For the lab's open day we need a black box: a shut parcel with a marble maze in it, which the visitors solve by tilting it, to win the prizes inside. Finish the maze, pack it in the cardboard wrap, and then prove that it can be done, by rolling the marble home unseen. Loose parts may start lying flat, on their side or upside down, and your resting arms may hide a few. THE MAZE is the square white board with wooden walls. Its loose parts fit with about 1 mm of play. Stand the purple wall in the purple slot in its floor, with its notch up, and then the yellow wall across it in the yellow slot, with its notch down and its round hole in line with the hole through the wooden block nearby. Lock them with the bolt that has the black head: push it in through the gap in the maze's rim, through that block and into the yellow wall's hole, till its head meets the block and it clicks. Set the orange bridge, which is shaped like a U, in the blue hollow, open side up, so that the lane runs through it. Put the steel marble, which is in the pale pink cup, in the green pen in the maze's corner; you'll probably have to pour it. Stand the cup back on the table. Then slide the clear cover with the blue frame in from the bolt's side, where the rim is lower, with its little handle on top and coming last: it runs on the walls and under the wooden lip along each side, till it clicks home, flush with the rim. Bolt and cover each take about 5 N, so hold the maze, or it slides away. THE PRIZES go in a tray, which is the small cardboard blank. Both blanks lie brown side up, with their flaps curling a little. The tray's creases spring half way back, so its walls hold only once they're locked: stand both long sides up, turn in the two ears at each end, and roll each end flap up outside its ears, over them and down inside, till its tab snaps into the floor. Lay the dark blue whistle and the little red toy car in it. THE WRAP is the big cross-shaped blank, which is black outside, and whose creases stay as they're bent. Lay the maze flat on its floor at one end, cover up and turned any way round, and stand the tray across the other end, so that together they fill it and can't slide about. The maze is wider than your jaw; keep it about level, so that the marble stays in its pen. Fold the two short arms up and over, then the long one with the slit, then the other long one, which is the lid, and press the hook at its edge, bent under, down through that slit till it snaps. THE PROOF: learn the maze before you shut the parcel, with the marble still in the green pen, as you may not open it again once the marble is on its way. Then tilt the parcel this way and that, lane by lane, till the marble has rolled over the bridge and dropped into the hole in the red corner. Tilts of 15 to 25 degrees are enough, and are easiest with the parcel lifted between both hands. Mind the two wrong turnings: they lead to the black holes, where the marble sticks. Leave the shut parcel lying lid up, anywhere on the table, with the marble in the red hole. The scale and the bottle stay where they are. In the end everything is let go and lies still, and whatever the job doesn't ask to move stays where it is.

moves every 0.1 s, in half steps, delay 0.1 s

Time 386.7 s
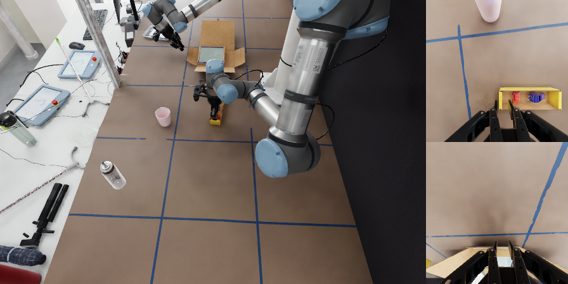C555 R448744608557582497506500600030 L500743457500600500516500599029

hold
hold
hold
hold
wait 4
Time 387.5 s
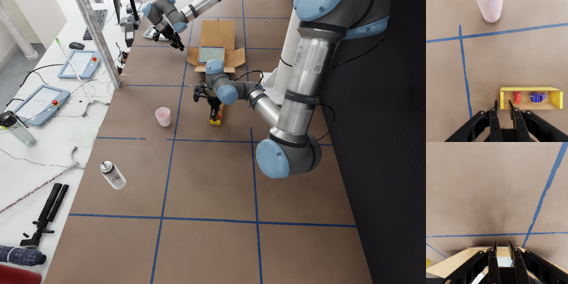C555 R448744608557582497506500600030 L500742456500600500516500599029

hold
hold
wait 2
L500508500500500500490
L500514500500500500490
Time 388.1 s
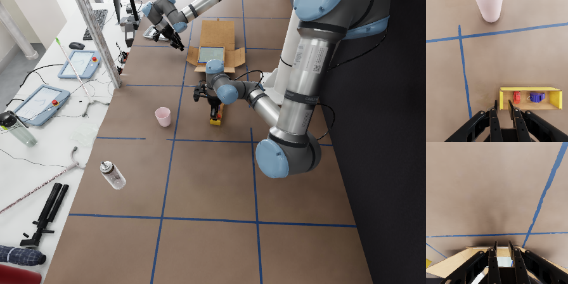C555 R448744608557582497506500600030 L500742457500600500516500599029

L500520500500500500490
L498522500
L498522500
L498522500
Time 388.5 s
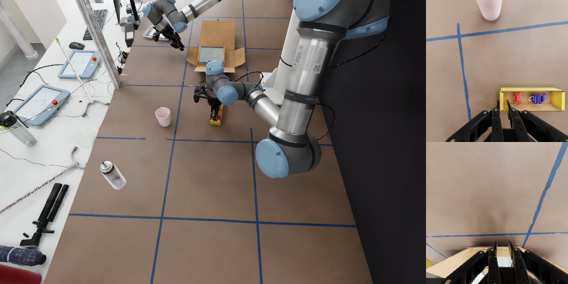C555 R448744608557582497506500600030 L500744457500600500516500599019

L500520502
L500516502
L500514502
L500512500
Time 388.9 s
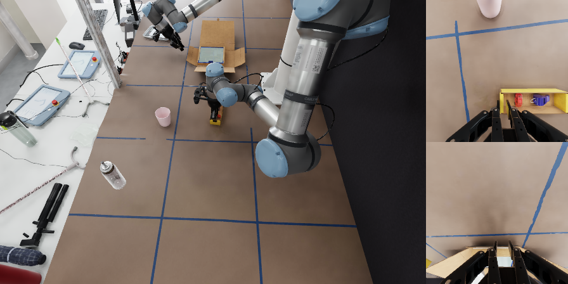C555 R448744608557582497506500600030 L500747457500600500516500599019

L498512500
L498512500
L498512500
L500512500
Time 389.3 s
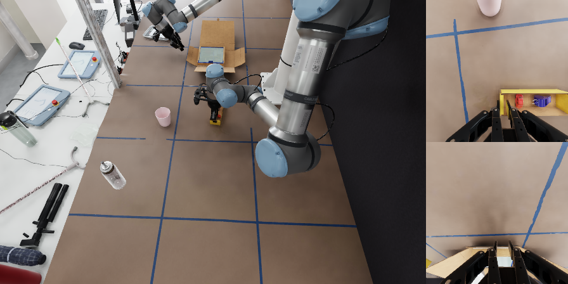C555 R448744608557582497506500600030 L500748457500600500516500599019

L500510500
L500508500
L500508500
L500508500
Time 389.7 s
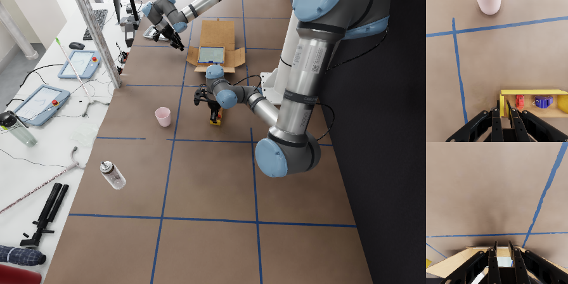C555 R448744608557582497506500600030 L500749457500600500516500599019

L498508500
L498510500
L498510500
L500510500
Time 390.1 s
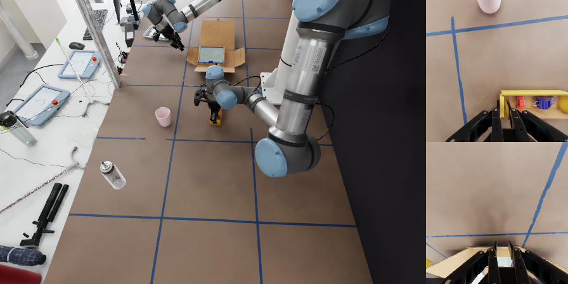C555 R448744608557582497506500600030 L500750457500600500516500599019

L500508500
L500508500
L500506500
L500504500
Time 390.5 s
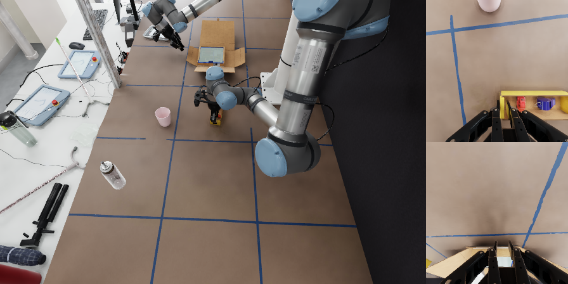C555 R448744608557582497506500600030 L500751457500600500516500599019

hold
hold
hold
L498500500500500500481
L498500500500500500481
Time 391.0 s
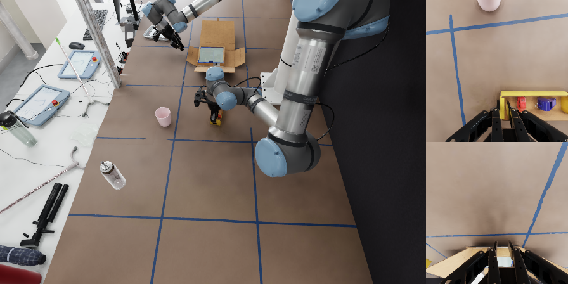C555 R448744608557582497506500600030 L500752457500600500516500599019

L498500500500500500481
hold
L500500500500500500490
L500500500500500500491
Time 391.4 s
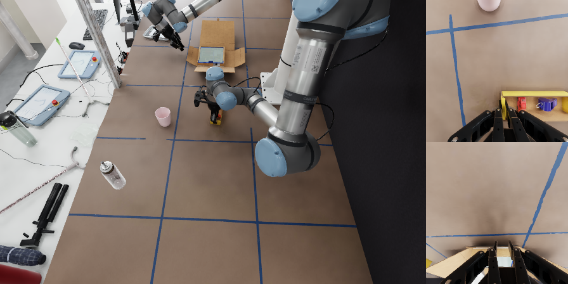C555 R448744608557582497506500600030 L500752457500600500516500599010

L500500500500500500491
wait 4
L500488500
L500476500
L500464500
L500454500
L500450498
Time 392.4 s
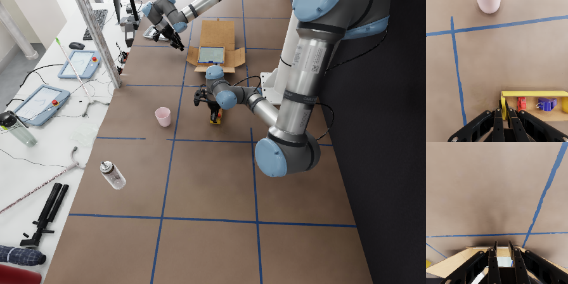C555 R448744608557582497506500600030 L500750457500600500516500599010

L500450498
L500448498
L500454498
L500466498
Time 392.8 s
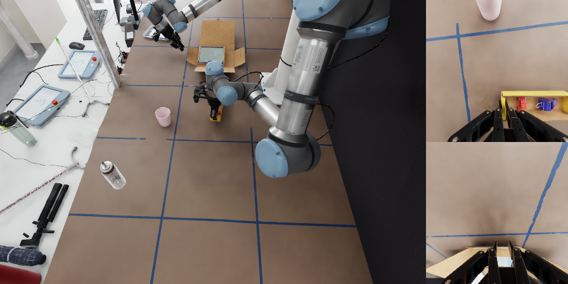C555 R448744608557582497506500600030 L500744457500600500516500599010

L502478498
L502488498
L502494500
L500496500
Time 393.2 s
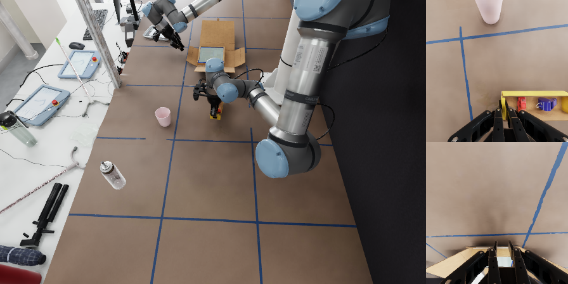C555 R448744608557582497506500600030 L500741457500600500516500599010

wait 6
L501496518
L503484566500498500491
L509464634
L522436705500494500491
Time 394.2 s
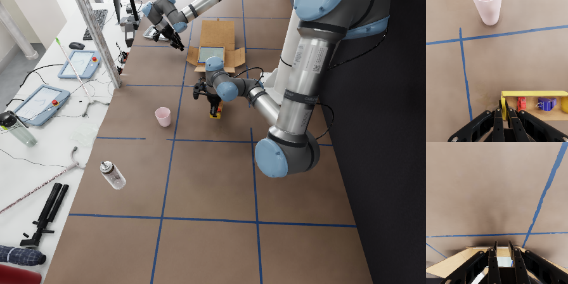C555 R448744608557582497506500600030 L500739459500600500516500599010

L539406761500494500491
L535420715498494500491
L547398728498494500491
L557386720500494500491
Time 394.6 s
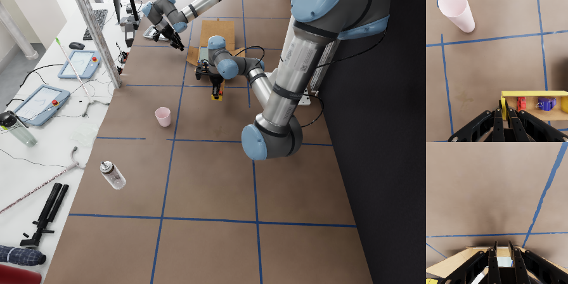C555 R448744608557582497506500600030 L503731485500600500514500599010

L549408670
L550404658
L543422620
L531444585
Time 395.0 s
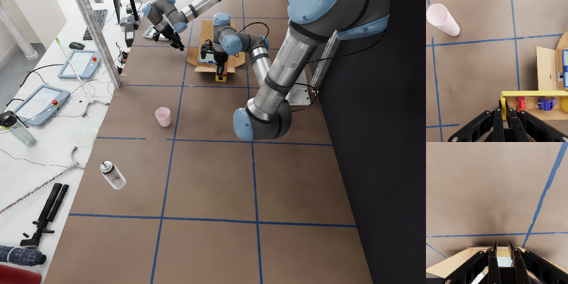C555 R448744608557582497506500600030 L508718508500600500512500599010

L522466553
L513482529
L509494516
L504498508
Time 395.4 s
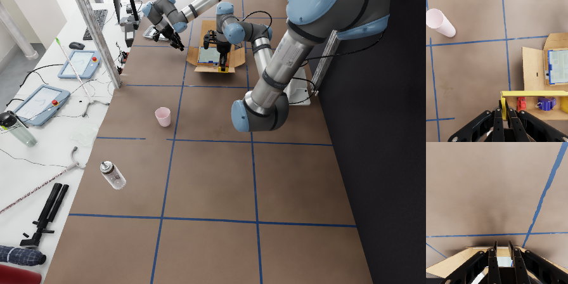C555 R448744608557582497506500600030 L511713516500600500512500599010

L504500506
L502502502
hold
hold
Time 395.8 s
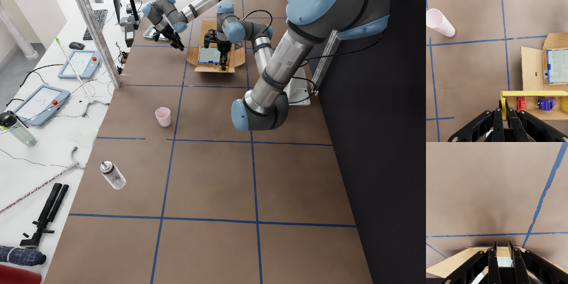C555 R448744608557582497506500600030 L512713516500600500512500599010

hold
L498506510500498500491
L500518538
L499536578
L503556626500496500491
L511574670
L522586703500494500491
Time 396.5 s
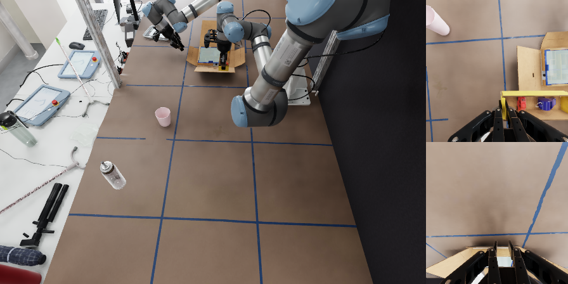C555 R448744608557582497506500600030 L512717524500600500511500599010

L533590725
L545586732500494500491
L555576726
L560564706500494500491
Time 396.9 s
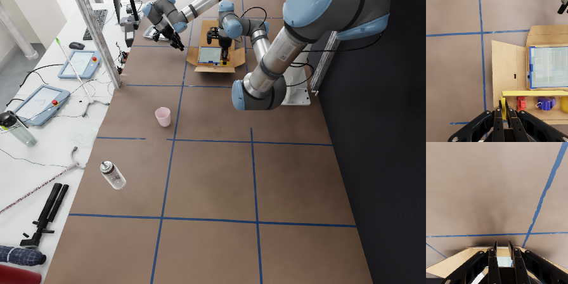C555 R448744608557582497506500600030 L515728550500600500508500600010

L557550672
L547534628
L531520585
L518510549
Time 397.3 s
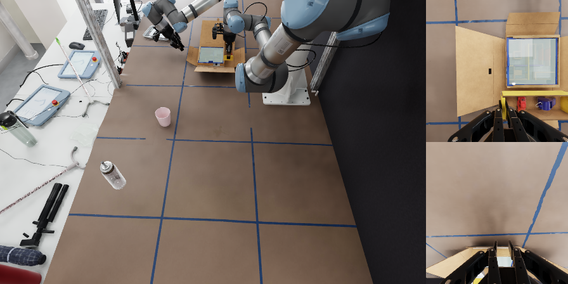C555 R448744608557582497506500600030 L522735571500600499506501600010

L509504526
L505500514
L502500506
L500498504
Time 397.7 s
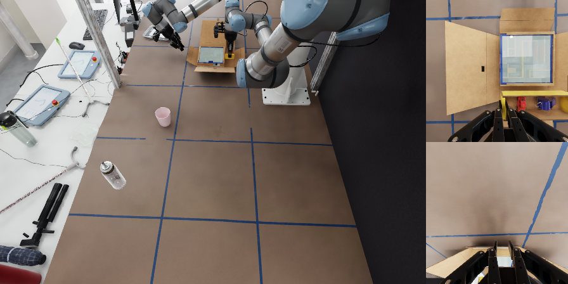C555 R448744608557582497506500600030 L524736576500600499506501600010

hold
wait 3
L498512498
L498524498
L496534500
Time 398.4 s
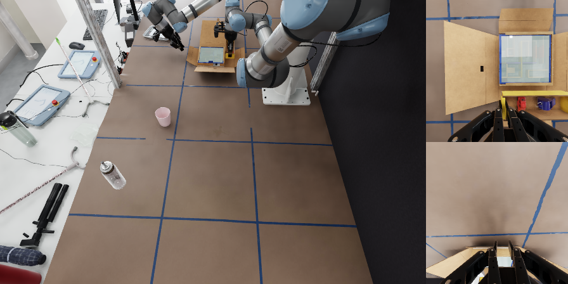C555 R448744608557582497506500600030 L524736576500600500506500600010

L496540498
L498536498
L500534498
L500532498
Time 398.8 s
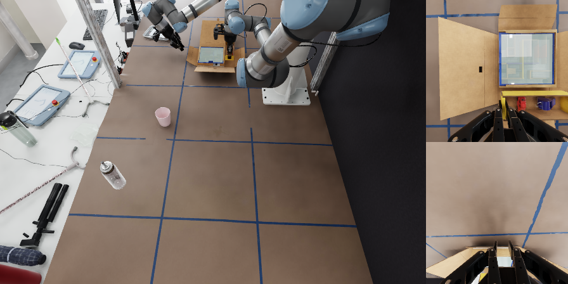C555 R448744608557582497506500600030 L523739576500600500506500600010

L500530498
L502530498
L502528498
L502526498
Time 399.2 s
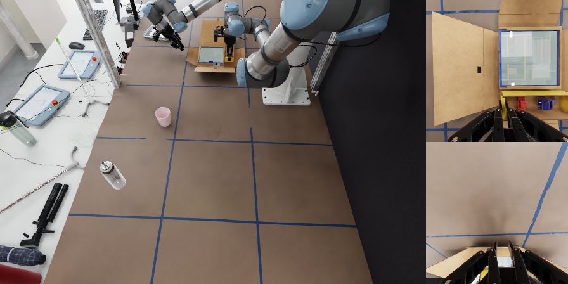C555 R448744608557582497506500600030 L523743576500600500506500600010

L502524498
L502522498
L502522498
L500520498
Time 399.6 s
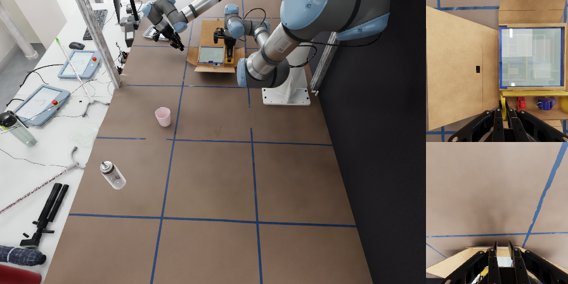C555 R448744608557582497506500600030 L523745576500600500506500600010

L500518498
L500516498
L502514498
L502512498
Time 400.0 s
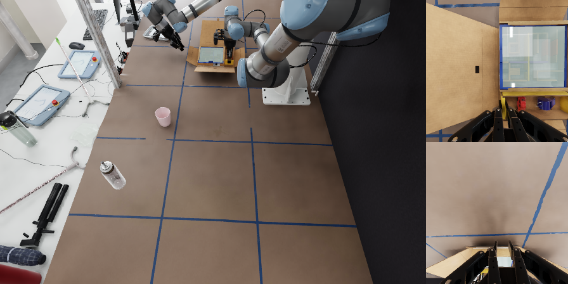C555 R448744608557582497506500600030 L523747576500600500506500600010

L502512498
L502512498
L502512498
L502512498498500500491
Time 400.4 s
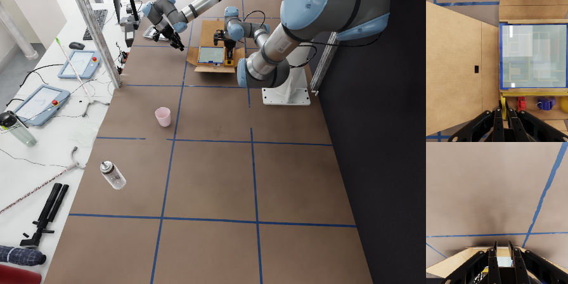C555 R448744608557582497506500600030 L523748576500600500506500600010

L500512498
L500510498496500500491
L500508500494500500491
L502508502490500500491
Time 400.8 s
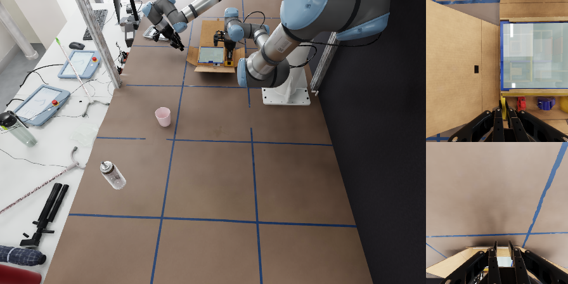C555 R448744608557582497506500600030 L523749576500600499506501600010

L502508500490500500491
L502508500488500500491
L502510498488500500491
L502508498490500500491
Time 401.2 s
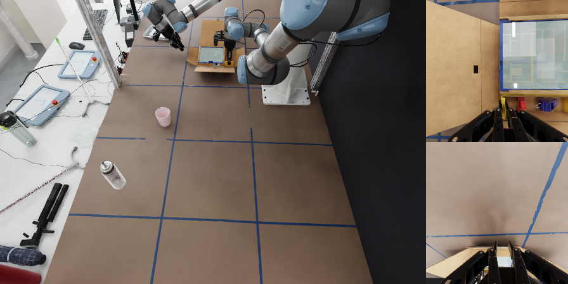C555 R448744608557582497506500600030 L523750576500600495506505600010

L502506498492500500491
L502504498
hold
hold
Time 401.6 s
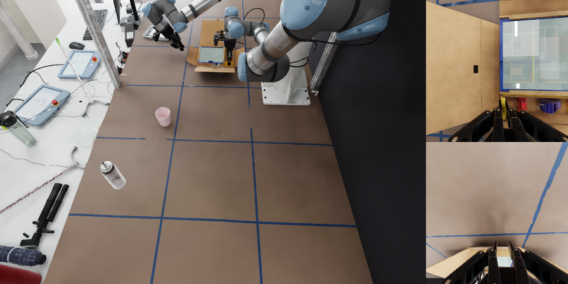C555 R448744608557582497506500600030 L523751576500600492506508600010

hold
L500502500500500500514
L500502500500500500510
L500500500500500500510
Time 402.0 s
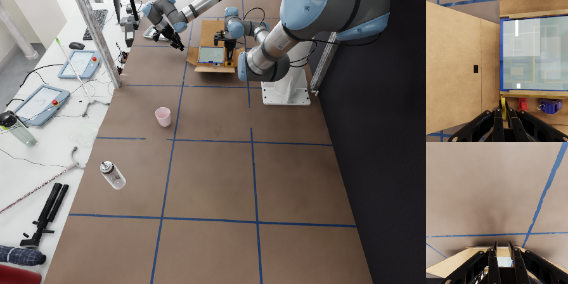C555 R448744608557582497506500600030 L523751576500600491506509599010

L500500500500500500510
L500500502500500500506
hold
hold
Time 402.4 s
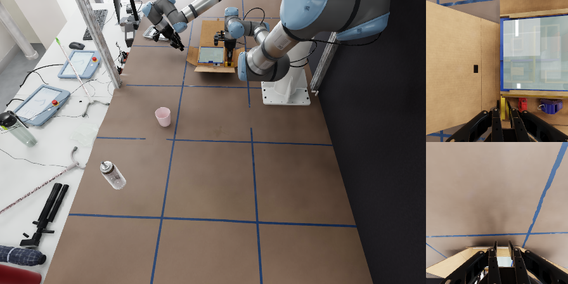C555 R448744608557582497506500600030 L523751576500600491506509599019

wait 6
L500488498
L500476498
L500464498
L500456498
L498454496
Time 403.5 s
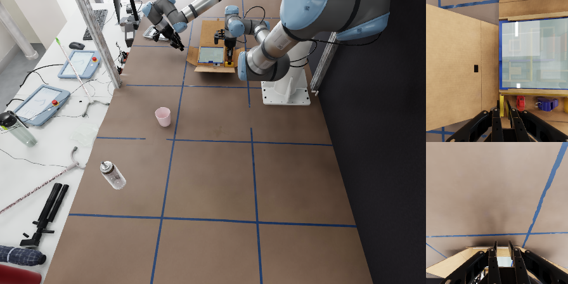C555 R448744608557582497506500600030 L524749577500600491506509599019

L496456494
L496456494
L496454494
L496454494
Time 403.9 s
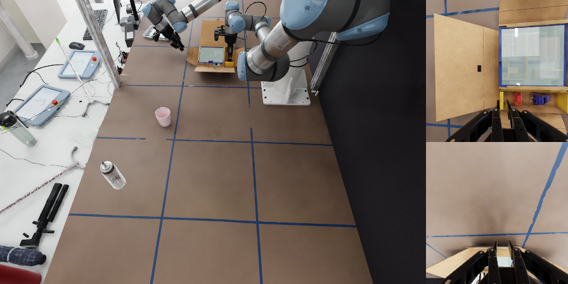C555 R448744608557582497506500600030 L524743577500600491506509599019

L496452494
L496452494
L496456494
L496466496
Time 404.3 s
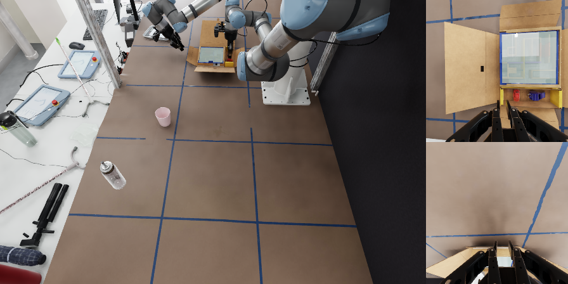C555 R448744608557582497506500600030 L524737577500600491506509599019

L498478496
L498486496
L498492498
L496496498
